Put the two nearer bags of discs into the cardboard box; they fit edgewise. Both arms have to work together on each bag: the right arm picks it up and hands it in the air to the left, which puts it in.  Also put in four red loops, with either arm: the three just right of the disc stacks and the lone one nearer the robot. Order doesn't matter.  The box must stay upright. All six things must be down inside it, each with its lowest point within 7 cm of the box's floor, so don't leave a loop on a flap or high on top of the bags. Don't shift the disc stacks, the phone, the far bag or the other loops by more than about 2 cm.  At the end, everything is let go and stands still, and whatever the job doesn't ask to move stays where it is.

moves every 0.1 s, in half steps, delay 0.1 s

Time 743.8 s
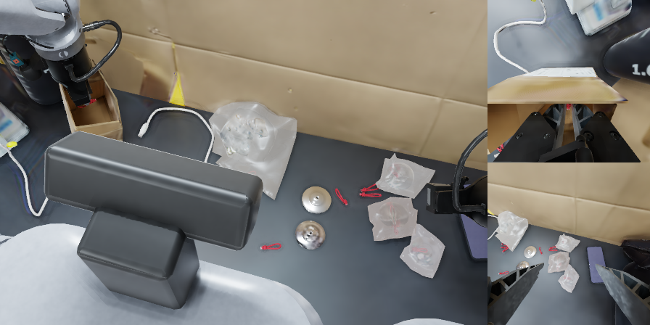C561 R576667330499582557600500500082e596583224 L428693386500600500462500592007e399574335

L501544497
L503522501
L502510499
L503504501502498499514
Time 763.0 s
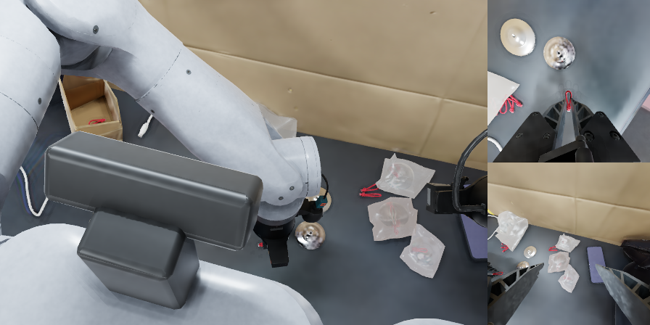C561 R576667330499582557600500500082e596583224 L507707325499600499510499401008e451592345

L464422536502540499494e461412499
L455448542502548499494e468420494
L444464546503552501494
L444466544503550501494
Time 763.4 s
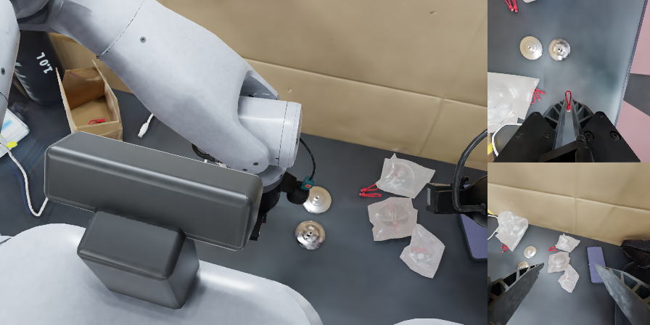C561 R576667330499582557600500500082e596583224 L500693331501600499478500402008e444577345

L447466542503548501494
L447466542501550502494e487426475
L445466543501550502494e484430474
L444466546503550503494
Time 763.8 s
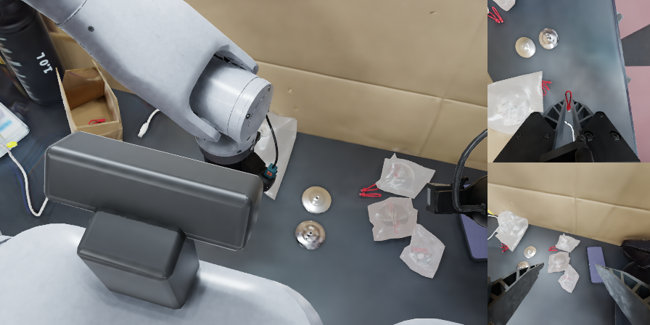C561 R576667330499582557600500500082e596583224 L490687338501600499443499418007e439564342

L445466543503550501494
L445466543503550501494
L445466543503550501494
L447466542502550499494e455472480
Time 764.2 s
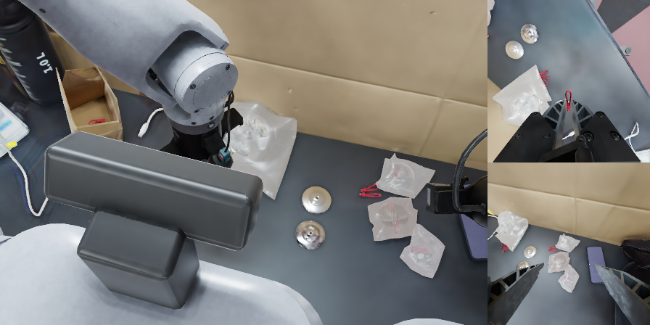C561 R576667330499582557600500500082e596583224 L480680347500600500416500445007e434554337

L447466541500548500494e451478482
L448468540500548500494
L448472544503548501494
L448474544503548501494
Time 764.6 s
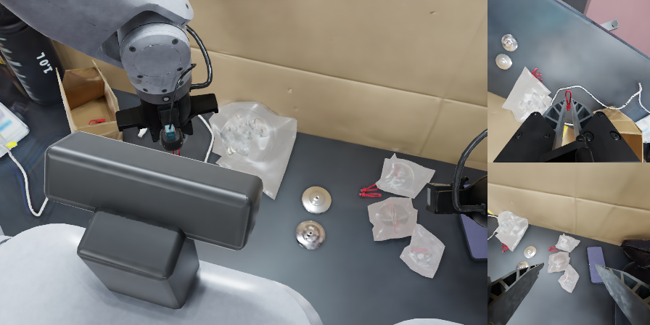C561 R576667330499582557600500500082e596583224 L469674354500600500402500481007e425549333

L447480542500548500494
L448484544499548498494e443508489
R495528487498512501488 L446490545501548497494e438518493
R492556471496526501488 L448494544501548497494
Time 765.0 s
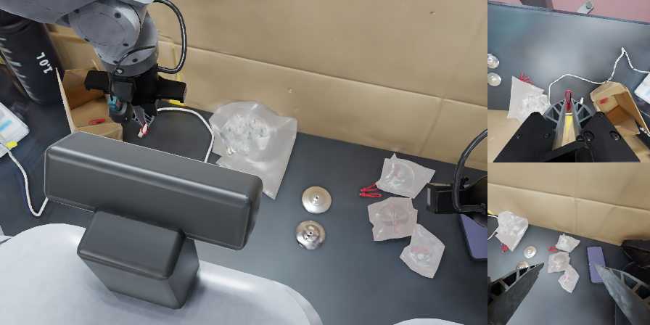C561 R576667330501582557600500498080e596583224 L458670363499600500402499519007e416549330

R476590451492536503493 L445498541500548500494
R471604444491542503500 L445502543500548500494
R464610441489542506500 L447506541499548498494
R467606444491540505500 L448506540499548498494
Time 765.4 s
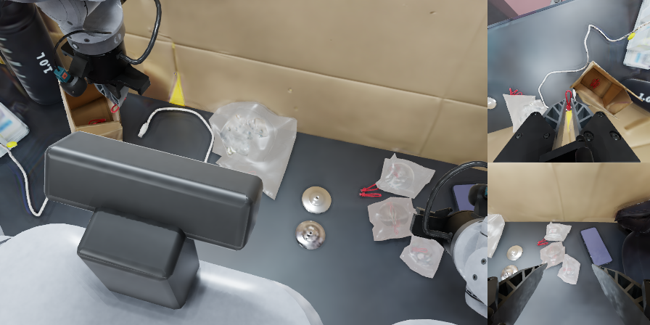C561 R575683322517584552595499470071e598589229 L447670372499600501417498555007e405554329

R470590453491532505500 L448506540499546498494
R474574463491526505500 L448506540497546499494
R484540480497514503500 L450504539497544499494e511492502
R488516491 L452504539499542498494e530476506
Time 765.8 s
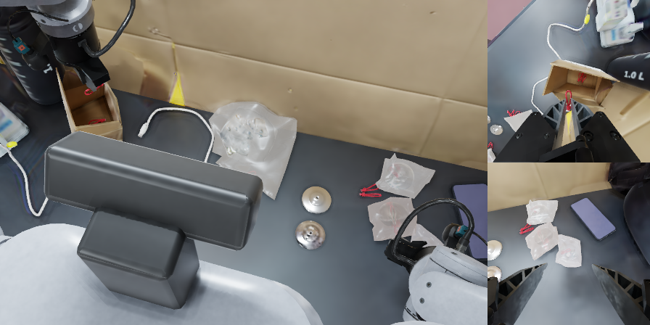C561 R572698314526586544587500450071e599599237 L437671379499600501439499579007e397561328

R497504499 L452500532501536504494
L462500524501528502494
L481500513500514500494
L491500505
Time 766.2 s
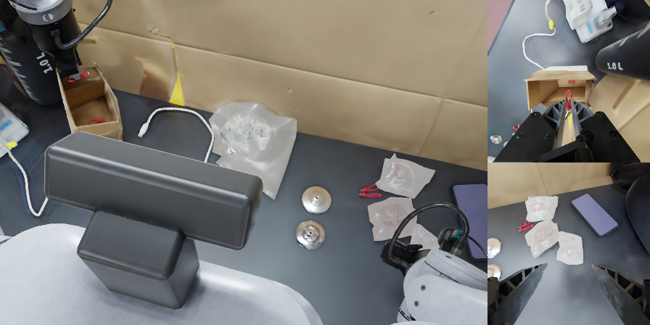C561 R570700313526586543586500449071e599601238 L429672385500600501463500593007e401558329

hold
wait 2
R506526511 L501530497
R514552522500502500500 L501560497498498501494
R513556525 L501588496
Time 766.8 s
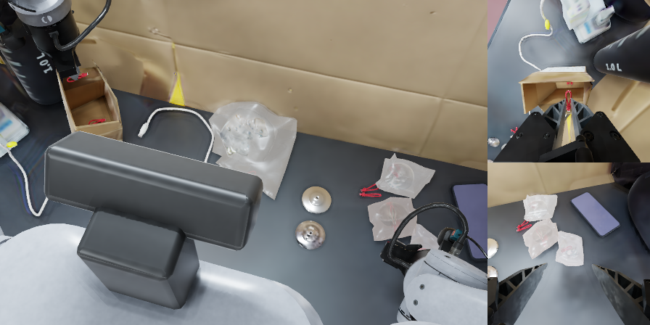C561 R572703315526586543586500449071e599603239 L428675386500600501463499593008e402560331

R508546523498502501500 L501602497
R506534517 L501598496
R505526515 L501586496
R503514509500500500460 L501560497
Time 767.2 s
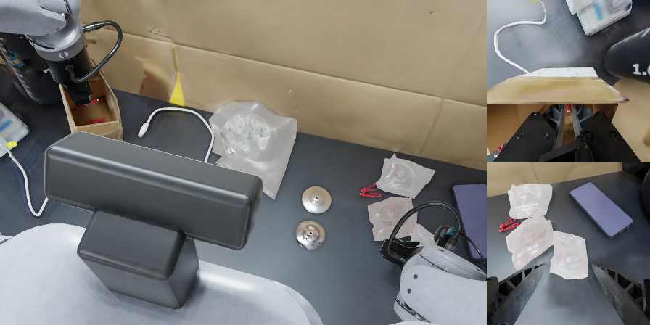C561 R574712319526587542585500447071e598609243 L428693386500600500462500593008e404570337

R499506504500500500460 L501544497
R498502501500500500460 L503522501
R500502500500500500460 L503510501
R499500498500500500460 L503502503502500499514
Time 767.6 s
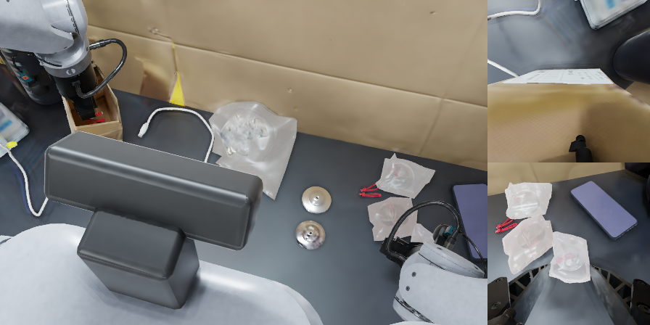C561 R574713320527586543585500447056e598610244 L428701385500600499462500593008e406576340

R499500498500500500460 L503502503502500499512
L504500501500500500509
hold
hold
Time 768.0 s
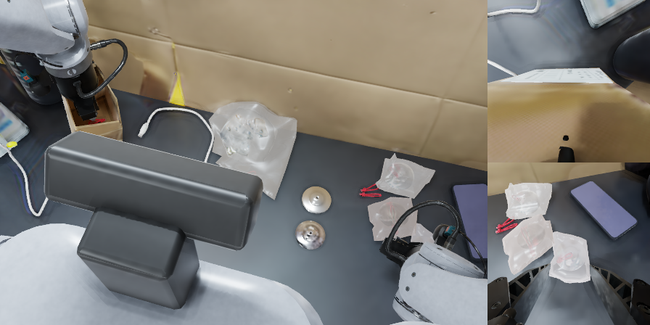C561 R574713320527586543585500447056e598610244 L428701386500600500462500593019e406576340

hold
hold
hold
hold
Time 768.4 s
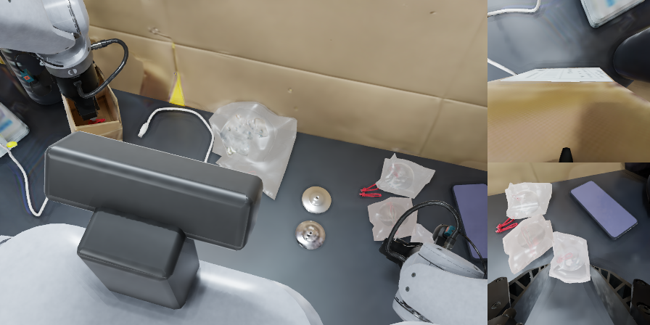C561 R574713319527586543585500447056e598610244 L428701386500600500462500593019e406576340

hold
hold
R507472491 L500474500
R514442480 L500446500
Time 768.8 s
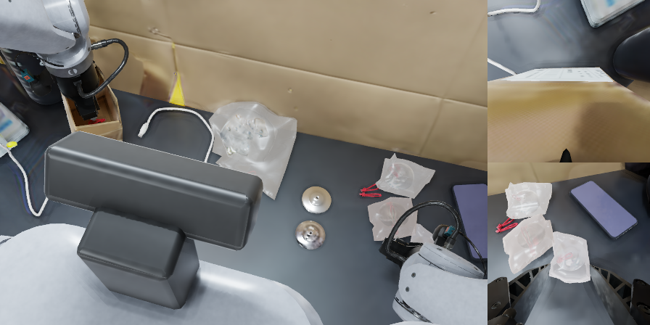C561 R574712319526587542585500448056e598608243 L429701385500600500462500593019e406575339

R503414490507488502490 L499416504
R485404501511474502490 L497402503
R459428517514462503490 L501388504
R443456529517454505490 L503382501501498497500
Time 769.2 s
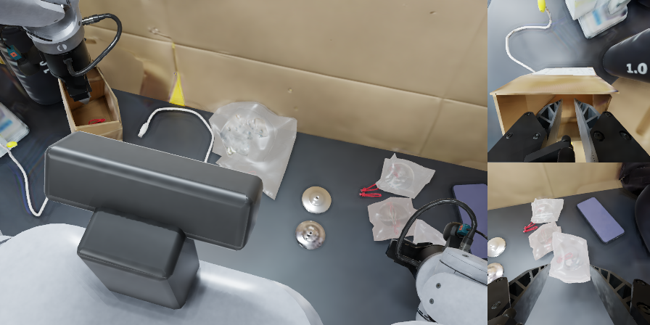C561 R570698316518586549592504460056e599598236 L429685385499600499462501593019e403565334

R431472533517452505490 L522390486494490489522
R430476530517452505490 L538402469487480481522
R426476531515452507490 L552438456482476475512
R428476530515452505490 L557466452480474473500
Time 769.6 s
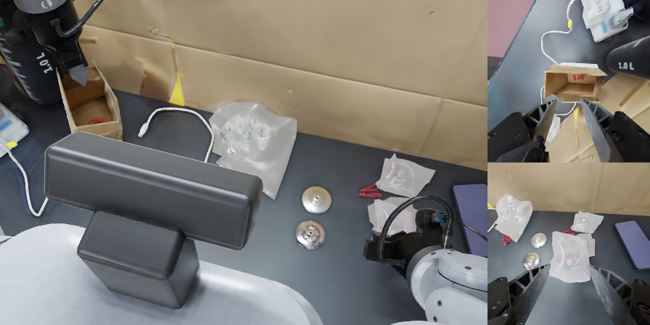C561 R556692322494579561599511495056e599595234 L435665380509599492454512588040e399556327

R430472536517452505490 L561482444477472472500
R428472537517452507490 L563484445477472472500
R429472538519452506490 L561486446477474472500e488498490
R429472538519452506490 L562484448477474472500e494494489
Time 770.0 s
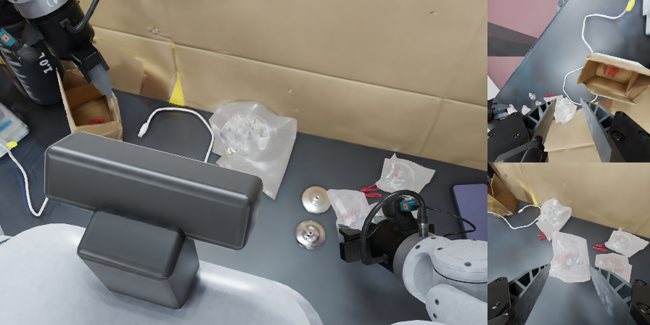C561 R540688327468572562594514532056e599598236 L448660368532592479442537573040e394557324

R426472537517452507490 L555488446477472477500
R427472539517452507490 L556488444476472475500
R426470542519450506490 L559490445477474472500
R426470542519450506490 L559492447477472472500e487506492
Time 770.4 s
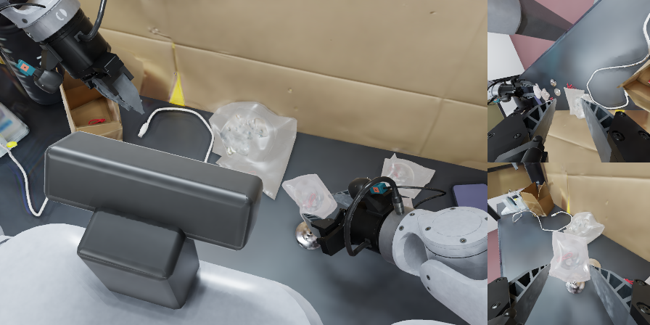C561 R525684332444564553576513564056e599604243 L461657357554580473439559552040e391559322

R423468541520452508490 L560504453475472473500e494510502
R423468541520452508490 L555516457477474477500
R427470539517454507490 L551528465477476478500
R431470540517458507490 L549530470479478478500
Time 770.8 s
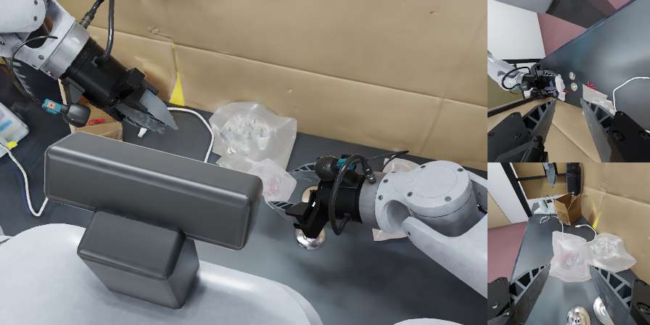C561 R510679337425555536548507588056e597612255 L474658349574563474444578529040e389562322

R444474533515466505490 L539530479483482483500
R455478527512472504490 L532528482484486486500
R475484518507484502490 L518516491493492492500
R490490512 L503508497
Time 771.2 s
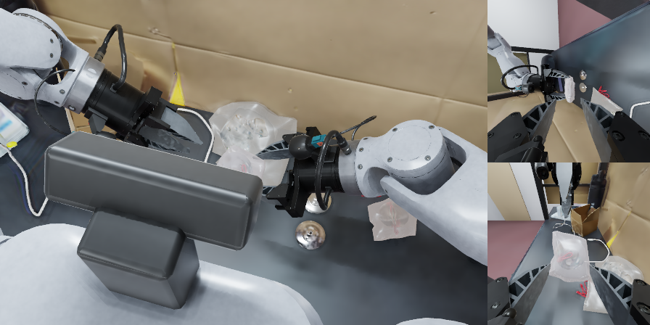C561 R500676342416550522526501596056e594617266 L481663346583551478451586514040e389569326

R500496506
R501496504
R501496504
R499496504
R501496504
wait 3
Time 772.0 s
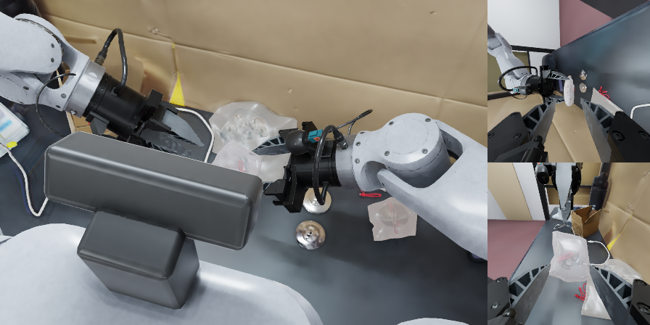C561 R499675343416550522525500597056e593617268 L482663346584550478452586513040e389570326

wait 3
L516512492502494499500
L532522484506488498500
L537526478502492499500
L536522483500496500500
L528518490
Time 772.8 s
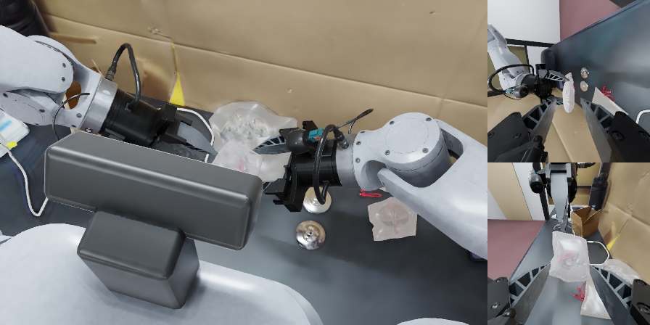C561 R499675343416550522525500597056e593617268 L487667344585550485452587513040e390572328

L520514491
L509508497498500501460
L504506499500500500460
L500504500500500500475
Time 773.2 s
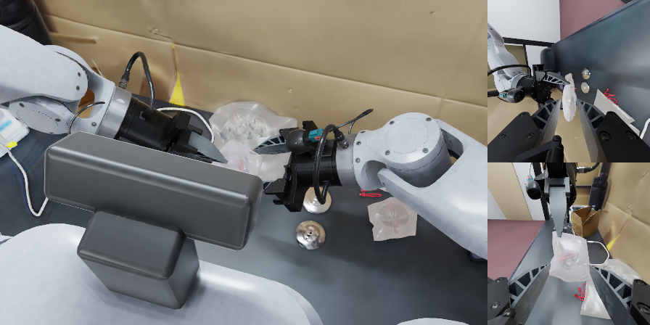C561 R499675343416550522525500597056e593617268 L491669343586550485452587512021e393574331

L502500499500502500485
L501500497501502502486
L499500498501500502486
hold
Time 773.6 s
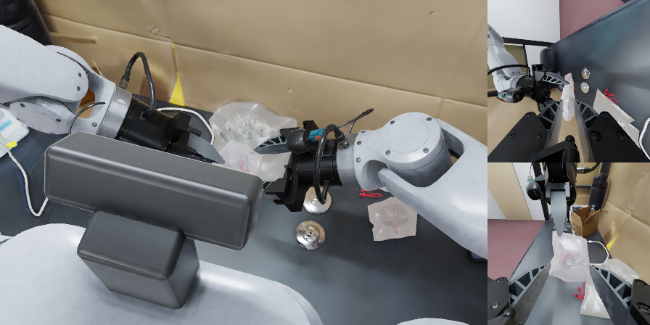C561 R499675343416550522525500597056e593617268 L491669343585550485452587513016e393574331

hold
hold
R497500499500500500520
R497500499500500500520
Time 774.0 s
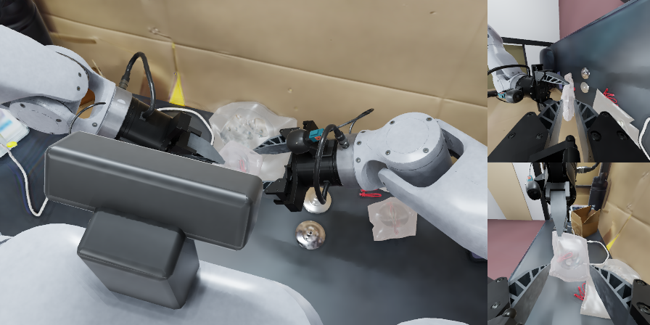C561 R499675343416550522525500597057e593617268 L491669343585550485451586513015e393574331

R498500501500500500517 L502500499500500500488
L501500504500500500488
L501500504500500500488
hold
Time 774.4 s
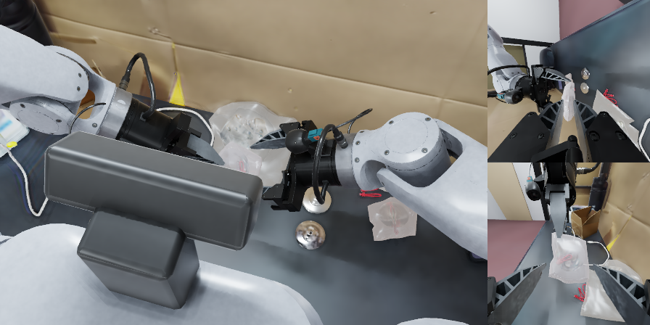C561 R499675343416550522525500597074e593617268 L491669342585550485451586512014e393573331

hold
R531494491 L487492505
R560486485 L471482508
R593490481497514497508 L451472522500496506490
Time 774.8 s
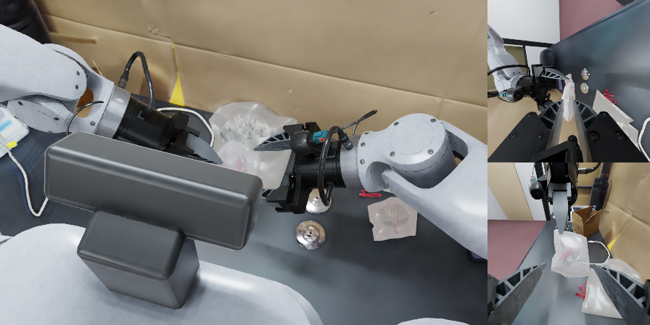C561 R502674341416550521524501597074e594615265 L489668342585550484451586512014e392573329

R607496478494526494508 L439466531500492511490
R596516476488538490505 L432462546498486524490
R577530478484546486500 L429464556498480535490e475448443
R563534473483548489500 L431462561500478540490e496436455
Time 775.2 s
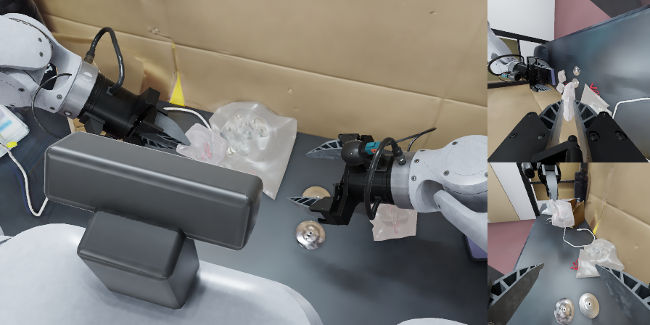C561 R520675339425555535545504589081e599607252 L476663349578561489439579506014e386565321

R562536471481548490500 L432462559498478541490
R562538471481546490500 L427468558497480546490
R561536474481546490500 L422476560498480547490
R561536474481546488500 L421484558497480546490
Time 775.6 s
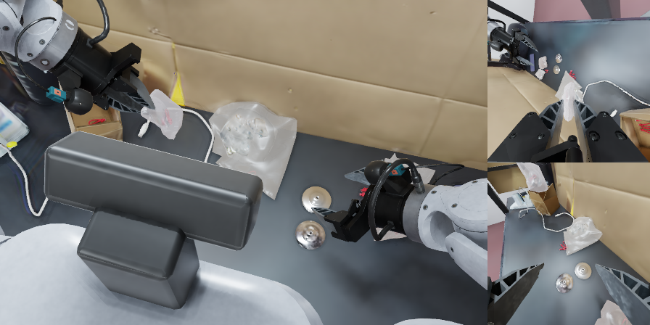C561 R533681335445566551573509568081e600601242 L462657360557582497418557491014e391551315

R559536474483546487500 L419488557497478546490
R557536475483546489500 L417494558497478546490
R554538474481546490500 L416498556495480546490e570474522
R554538474483546489500 L420504548495480544490e563488526
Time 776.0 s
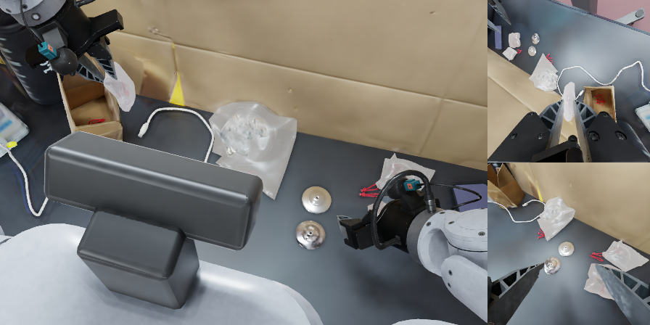C561 R546689332470576557592508537081e599598238 L446655372529596501407528476013e405540317

R553538475484546491500 L432504546497482539490
R547538477484542491500 L443504537496486531490
R540534481487538492500 L451504530497488527490
R529528485489532493500 L471504515499494515490
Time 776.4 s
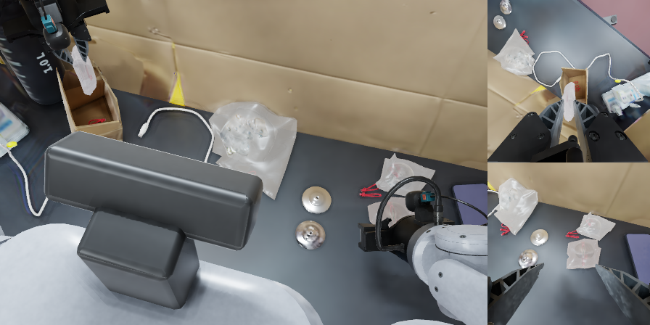C561 R558696327495584554600503504081e599600238 L433655380504600500407504464013e416539322

R523524487490526495500 L489502506
R509514495495512498500 L496500499
R500504500
hold
